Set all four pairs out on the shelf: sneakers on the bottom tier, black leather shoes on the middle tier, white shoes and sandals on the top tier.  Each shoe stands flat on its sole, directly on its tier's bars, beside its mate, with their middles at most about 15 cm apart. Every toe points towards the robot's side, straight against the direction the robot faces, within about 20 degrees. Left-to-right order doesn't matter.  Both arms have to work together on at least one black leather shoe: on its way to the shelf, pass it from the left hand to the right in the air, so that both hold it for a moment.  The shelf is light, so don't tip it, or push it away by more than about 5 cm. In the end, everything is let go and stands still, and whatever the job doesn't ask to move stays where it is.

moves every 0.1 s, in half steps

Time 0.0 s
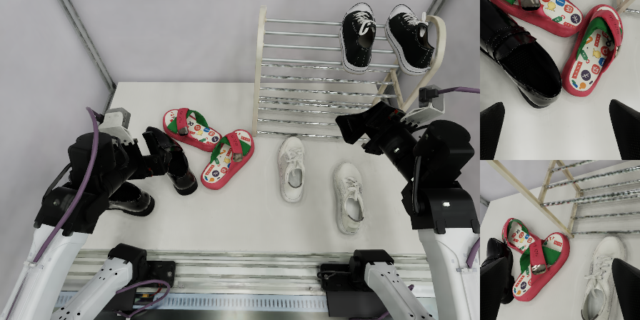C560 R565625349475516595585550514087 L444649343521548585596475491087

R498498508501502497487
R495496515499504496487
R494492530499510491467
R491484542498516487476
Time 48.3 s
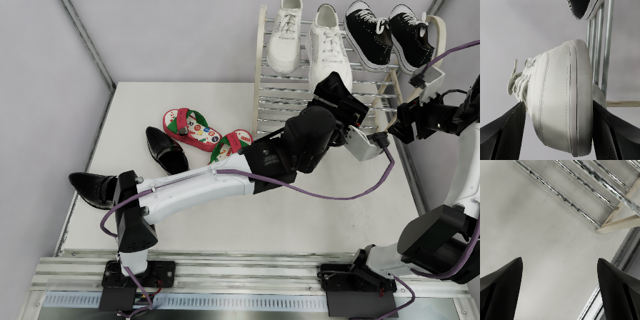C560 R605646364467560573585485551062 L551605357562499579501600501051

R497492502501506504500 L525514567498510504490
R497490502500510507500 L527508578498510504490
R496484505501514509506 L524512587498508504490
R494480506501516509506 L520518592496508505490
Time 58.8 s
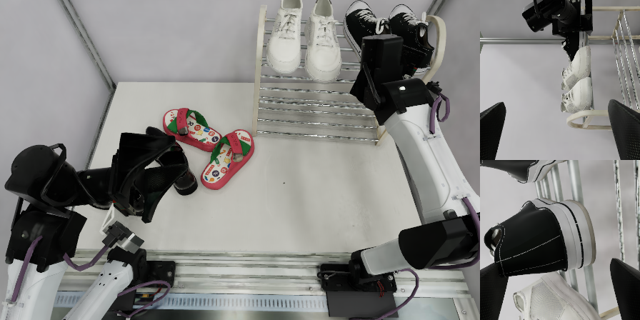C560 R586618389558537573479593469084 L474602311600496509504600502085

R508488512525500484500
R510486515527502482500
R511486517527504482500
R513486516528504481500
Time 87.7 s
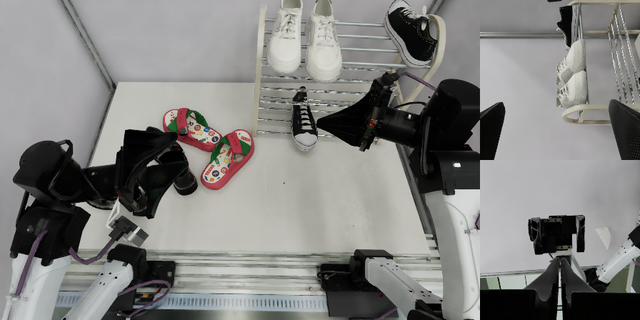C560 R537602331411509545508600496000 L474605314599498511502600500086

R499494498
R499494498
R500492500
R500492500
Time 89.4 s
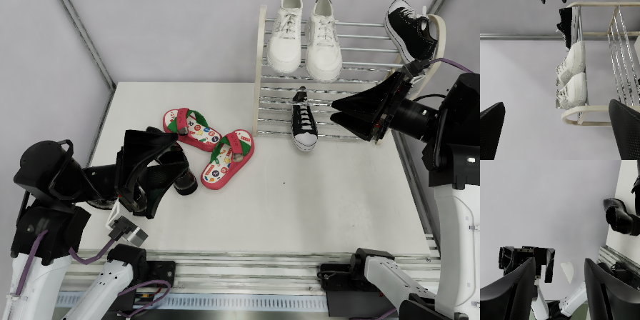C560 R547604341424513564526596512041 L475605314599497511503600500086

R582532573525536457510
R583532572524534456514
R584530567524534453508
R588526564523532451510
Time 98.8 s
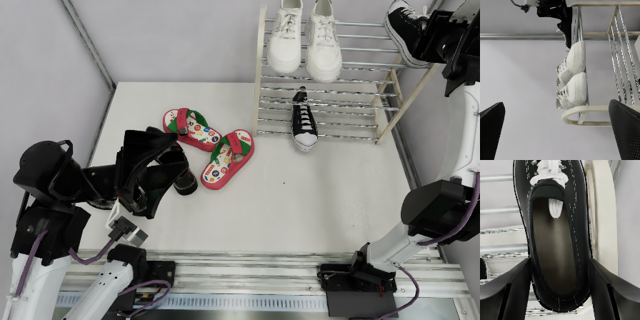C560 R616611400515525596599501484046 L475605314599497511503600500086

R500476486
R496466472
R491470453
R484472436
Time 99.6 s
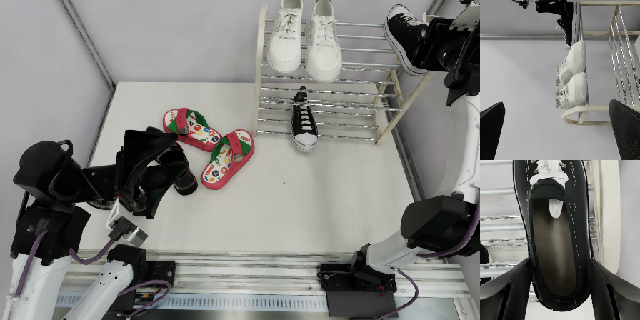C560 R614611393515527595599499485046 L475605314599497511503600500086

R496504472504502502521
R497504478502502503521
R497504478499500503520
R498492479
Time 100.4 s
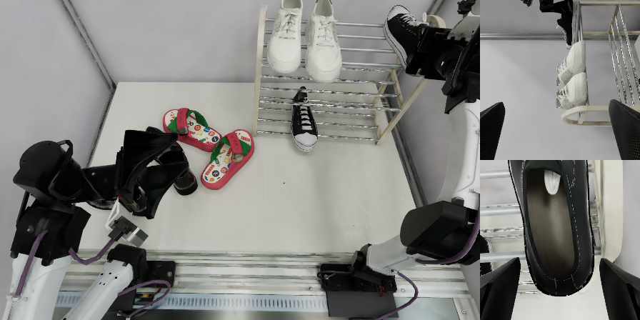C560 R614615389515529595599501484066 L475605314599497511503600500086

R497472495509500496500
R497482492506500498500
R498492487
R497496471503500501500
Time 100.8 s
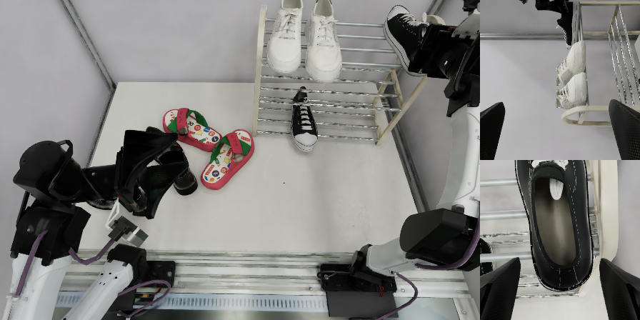C560 R613611388515525596599500485066 L475605314599497511503600500086

R496494457
R496494464
R494490468504500499500
R495500474503500501500
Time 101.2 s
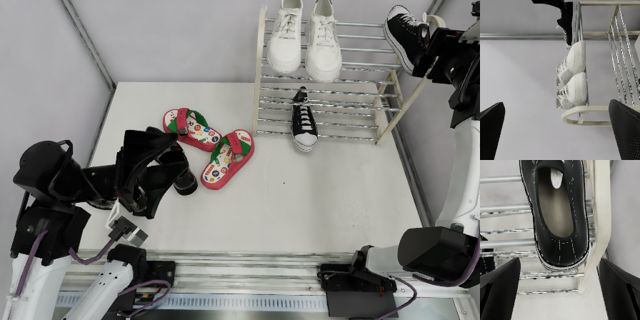C560 R612609381515522596599501484066 L475605314599497511503600500086

R497510478500500500500
R501506483
R500500488502500499500
R501502490
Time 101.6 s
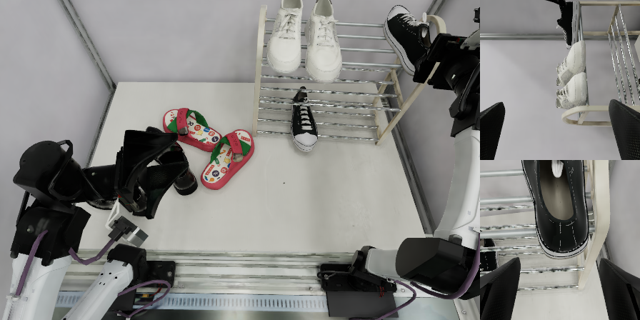C560 R611608377515521597599501484066 L475605314599497511503600500086

R501504490502500499500
R501504487
R500502488502500499500
R501502494
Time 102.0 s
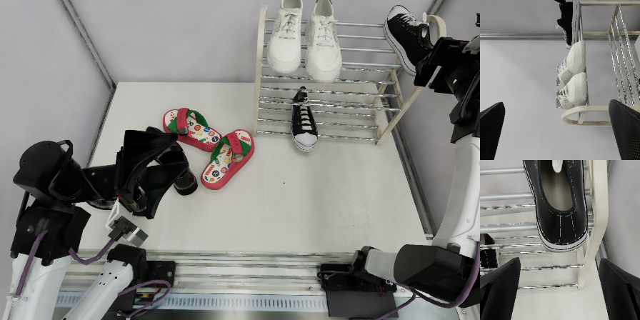C560 R611608375515519597599500484066 L475605314599497511503600500086

R503504501
R503508505
R504512507
R504512507
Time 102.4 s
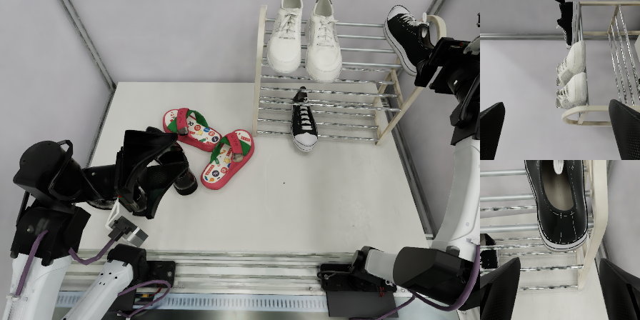C560 R611607374515518597599500485066 L475605314599497511503600500086

R504512507
R504510507
R504510507
R503508505
R503508505
R503508505
R503506505
R502504503
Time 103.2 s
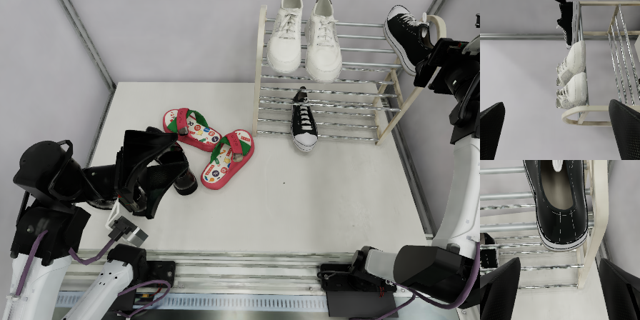C560 R611609375515519597599501485066 L475605314599497511503600500086

hold
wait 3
R499498498503502505500
R499496498504506509500
R499494498504510517506
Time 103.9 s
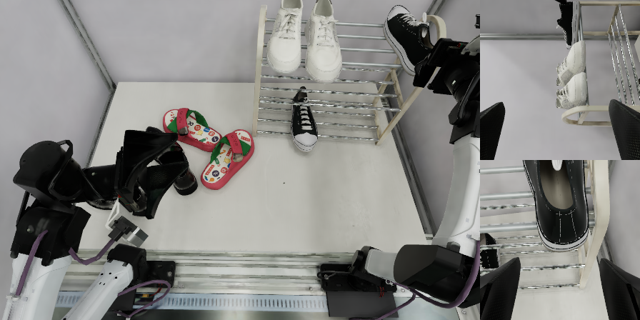C560 R611609375515520597599503484066 L475605314599497511503600500086

R496490498505514523506
R493486497508518531509
R491484497508522538505
R489482498510524544507
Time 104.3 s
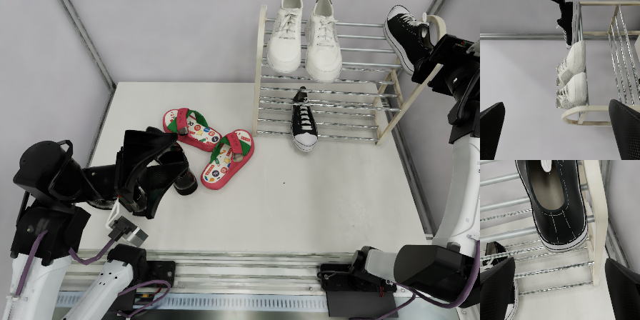C560 R612609375520520596596514477075 L475605314599497511503600500086

R486478497513526549505
R488478493512528552507
R488476493514530553500
R488474493514532553505
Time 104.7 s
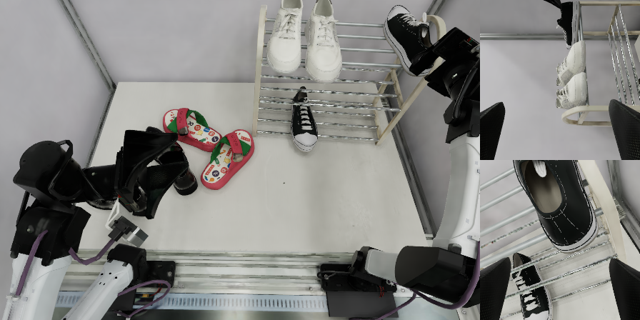C560 R610609376527521594587536467083 L475605314599497511503600500086

R488474493514532553500
R490476492514532553500
R493482493514532553500
R493486493512532552500
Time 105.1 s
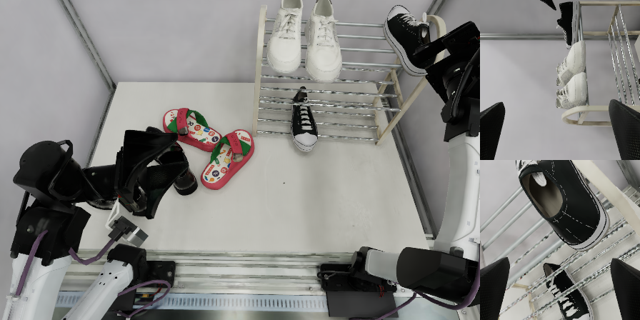C560 R609607376535522591571558459085 L475605314599497511503600500086

R491488494512532552500
R494488494512532552500
R496488493514532553500
R497488495514532553500
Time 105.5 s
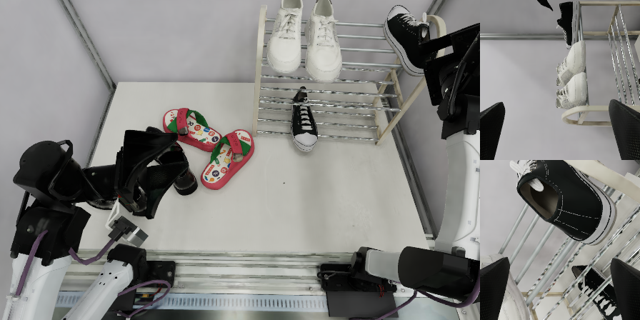C560 R608606376541526587549575455085 L475605314599497511503600500086

R497490495514532553500
R497492495515530552500
R498494494515530552500
R498496494514530551500
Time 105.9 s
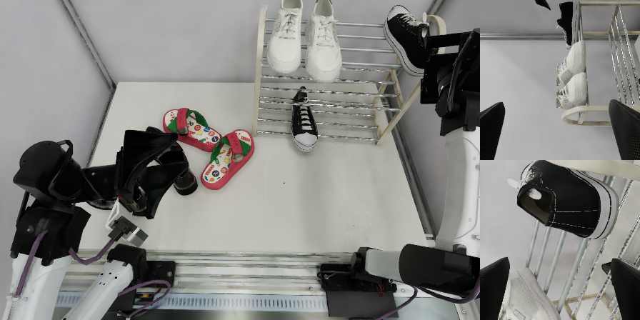C560 R608606376546531583519588456085 L475605314599497511503600500086

R499496496516530549500
R503496501515528545500
R507498503513526542500
R512502511511524536500
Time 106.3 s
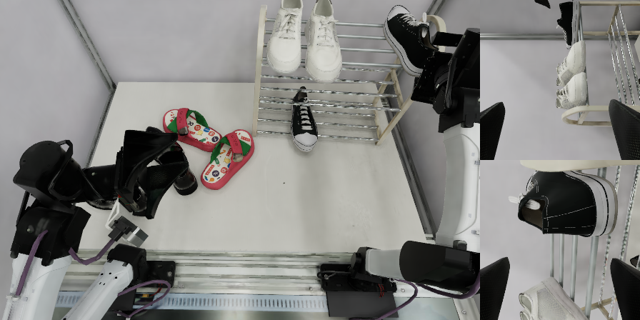C560 R608607377548535580497592461085 L475605314599497511503600500086

R513502516509520528500
R513504516507516522500
R511498510505512516500
R511492505504508509500
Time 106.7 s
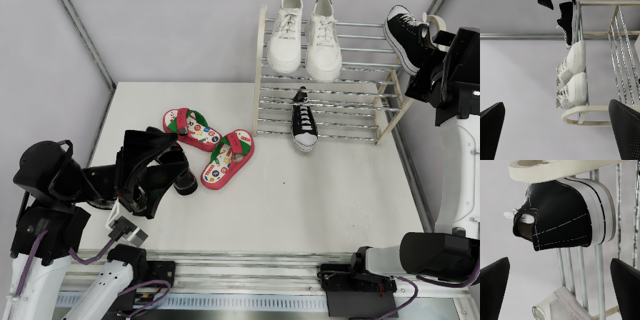C560 R610610381549540578482592464085 L475605314599497511503600500086

R508488504505506504500
R509488506504504502500
R513490508504504502500
R514492510504504502500
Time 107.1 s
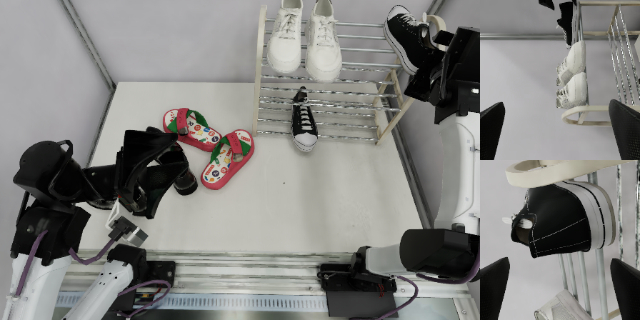C560 R611611383550541577480591465085 L475605314599497511503600500086

R510488508
R505482504
R501478502
R500478500
R500478500
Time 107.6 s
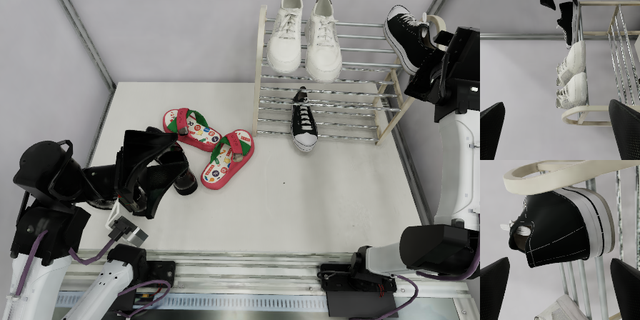C560 R612612383550541576479591465085 L475605314599497511503600500086

R500478500
R500482500
R499488498
hold
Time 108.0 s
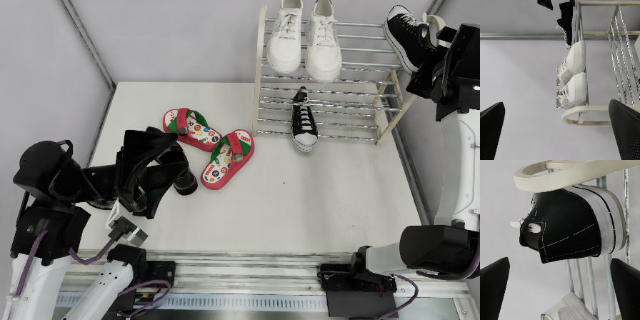C560 R612609384550539577479592467085 L475605314599497511503600500086

hold
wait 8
R500514500
R501526502
R502544503497500499500
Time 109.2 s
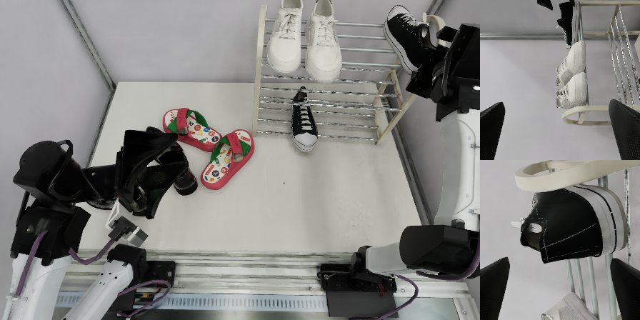C560 R612609384550539577479592467085 L475605314599497511503600500086

R503560505
R505542504502500496500
R505514504512500492500
R507492503520500487500
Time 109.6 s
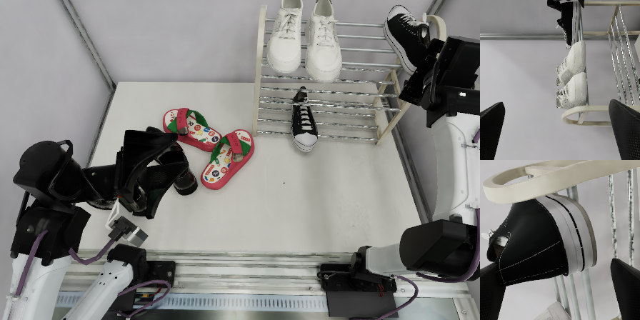C560 R612618386550541576478591465085 L475605314599497511503600500086

R508492504523500485500
R509490506526500481500
R513488508528500477500
R514488510530502476500
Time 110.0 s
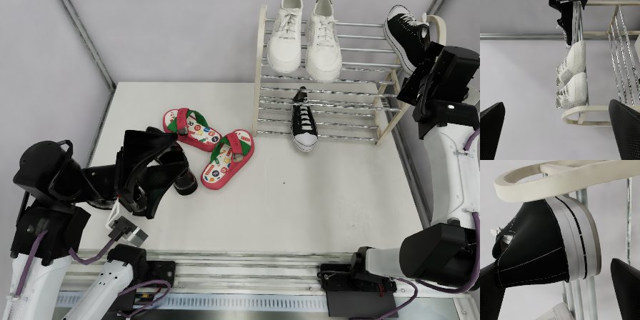C560 R613619388551528581484596476085 L475605314599497511503600500086

R515486509531502475500
R516484506531504475500
R514484503530504476500
R512484497523504477500
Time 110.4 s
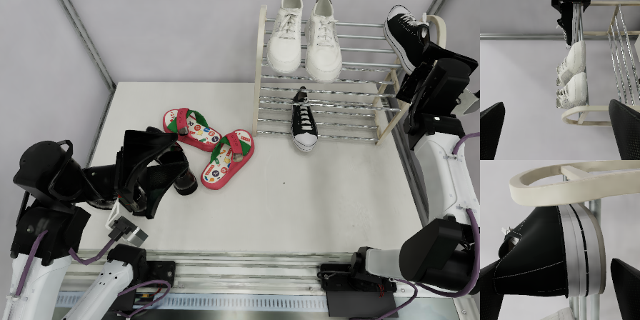C560 R614619391553513584492599489085 L475605314599497511503600500086

R510486493520504480500
R510486489513504484460
R507488488510504489460
R506496487504504492460
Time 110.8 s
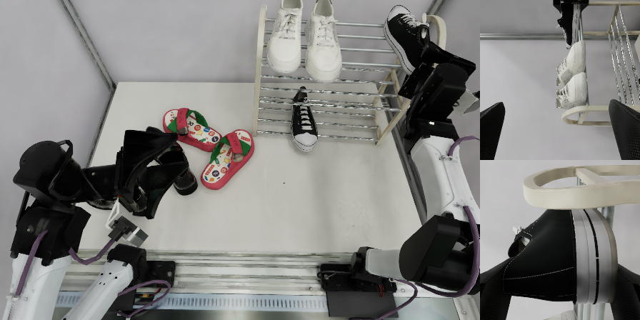C560 R615617391553506584497600495073 L475605314599497511503600500086

R506498487503504493460
R506498487503504493460
R504498488501504494460
R505498489
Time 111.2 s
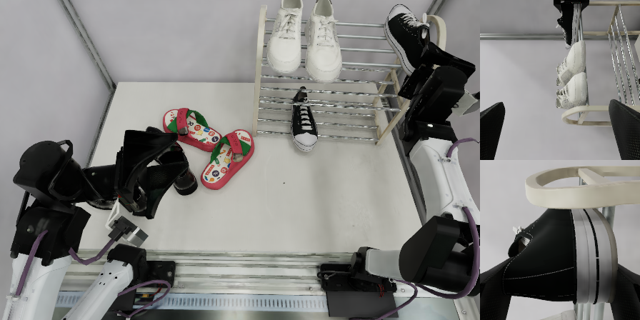C560 R615617391553503585499600497073 L475605314599497511503600500086

R506498491
R506500494
R504500495
R502488496
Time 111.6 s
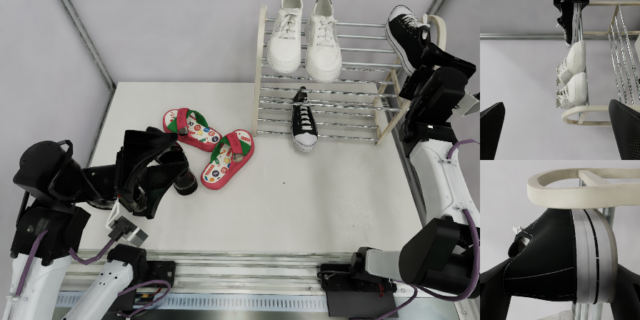C560 R615617390554503584500600496073 L475605314599497511503600500086

R502476499
R499456498504502502490
R496436498
R494412494508500502490
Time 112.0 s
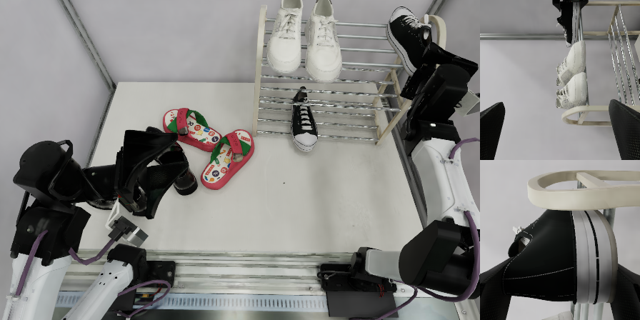C560 R615616389555506583500600493073 L475605314599497511503600500086

R490392492516500502490
R487362487523498502490
R482334483530496502490
R483340485534496501490
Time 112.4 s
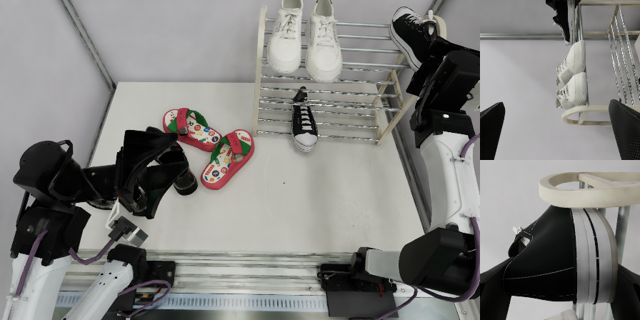C560 R615609387556511582499599487073 L475605314599497511503600500086

R477320472540494500490
R479354478536494500490
R471338464534490501490
R473358470534490501490
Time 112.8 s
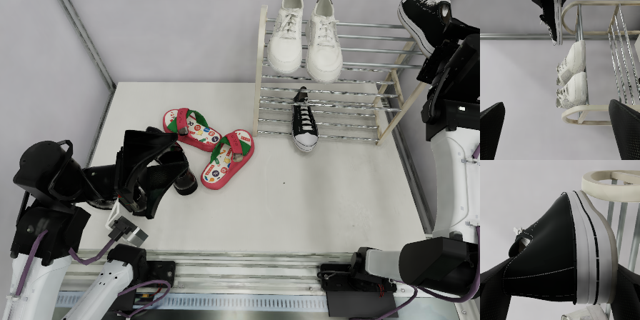C560 R614597384556506583501600492073 L475605314599497511503600500086

R451372458531478504490
R430388452528466503490
R419398446524458503490
R403400439524450503490
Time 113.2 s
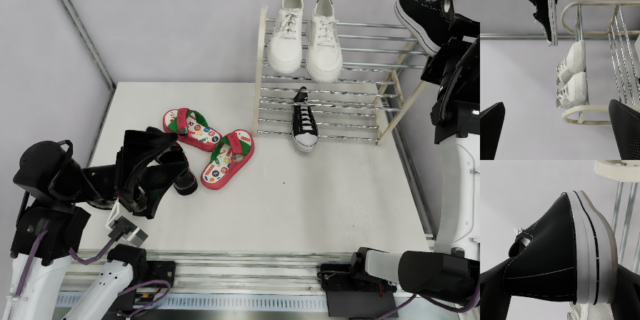C560 R610593379549508587500600491073 L475605314599497511503600500086

R393400436527444504490
R402408445527450504490
R397418446526446502490
R394432448521444503490
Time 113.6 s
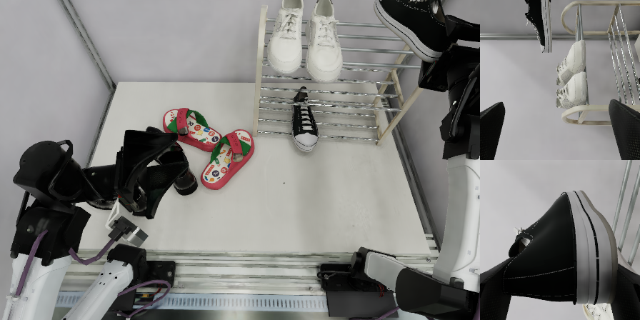C560 R599588371532506595501600493073 L475605314599497511503600500086

R406444459519450504490
R402456457515446505490
R398466454512444504490
R412468464512450504490
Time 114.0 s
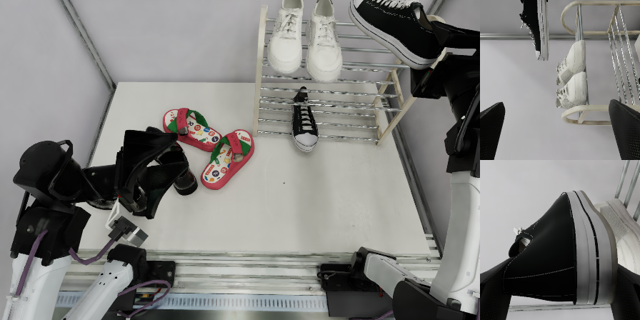C560 R589587364513506599501600494073 L475605314599497511503600500086

R408472458511446502490
R404472453511442502490
R417470461511450502490
R408474455511446502490
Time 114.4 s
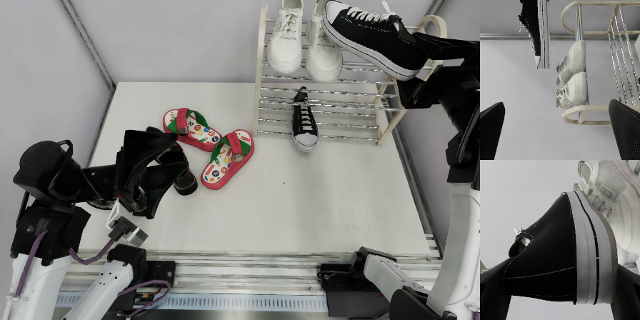C560 R580588359495507600502600493073 L475605314599497511503600500086

R402478449509442503490
R415478458509450503490
R409482452507446503490
R405486450507442503490
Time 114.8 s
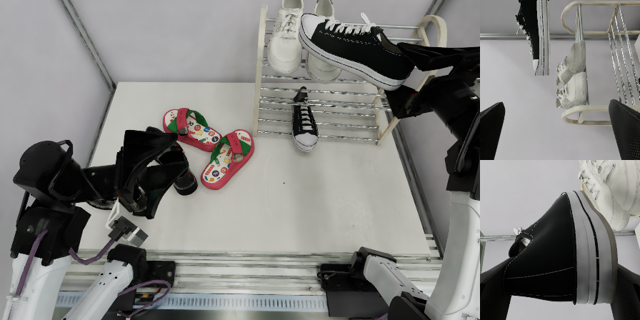C560 R571589353478507597503600494073 L475605314599497511503600500086

R419486460507450503490
R410492454504444502490
R405494450504440502490
R398502443502434503490
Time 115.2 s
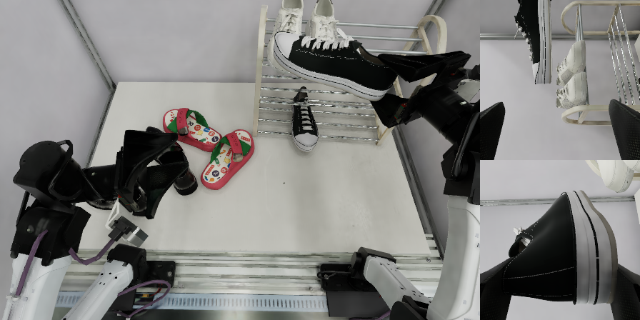C560 R562591348459508591505600494073 L475605314599497511503600500086

R393508436499428503490
R396512437499428503490
R403512437501428502490
R427506450501444504490
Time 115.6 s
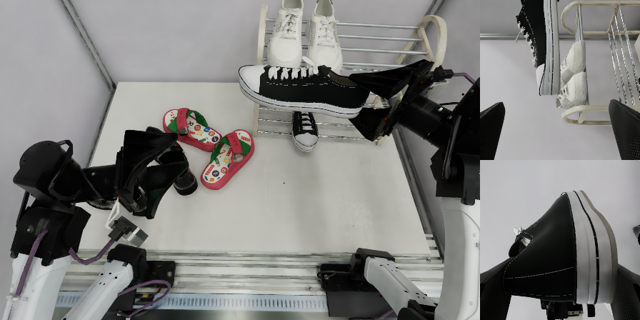C560 R550595342439510578507599493073 L475605314599497511503600500086

R436502454502448503490
R442498459503452505490
R443500461502452503490
R447502463501454504490
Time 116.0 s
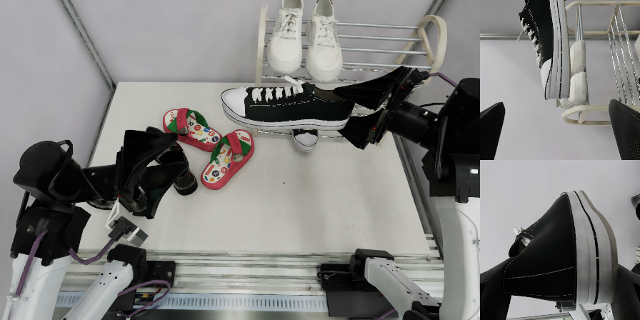C560 R543599337425511565510599494073 L475605314599497511503600500086

R455498468502458506490
R461498473502462506490
R465496475502464506490
R470490479502470506490
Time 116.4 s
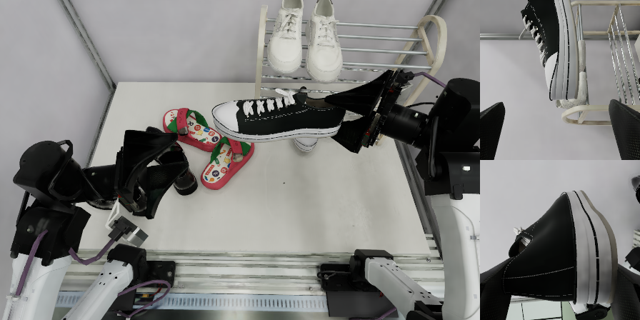C560 R540601335420511558510599495073 L475605314599497511503600500086

R471490478501470504490
R471494478499470506490
R470496477499468506490
R472494480497472507490
